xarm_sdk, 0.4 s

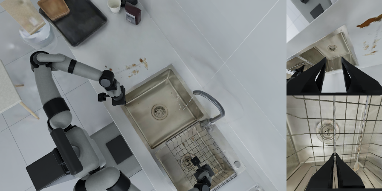R 474 -408 109, 13 17 -98, 99 1 13, 6. L 289 163 318, 18 -10 -98, 48 88 0, 42. Camera 223 -163 1567, 14 22 -97, 85 -53 0
right.set_servo_cartesian([473.9, -408.3, 109.0, 172.4, -9.7, 91.7])
right.set_gripper_position(55)
left.set_servo_cartesian([288.8, 162.9, 318.5, -180.0, 11.8, 151.6])
left.set_gripper_position(394)

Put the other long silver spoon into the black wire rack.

right.set_servo_cartesian([476.5, -407.5, 109.0, 171.3, -9.8, 91.8])
right.set_gripper_position(1)
left.set_servo_cartesian([288.5, 163.5, 318.2, -179.9, 11.9, 151.9])
left.set_gripper_position(413)
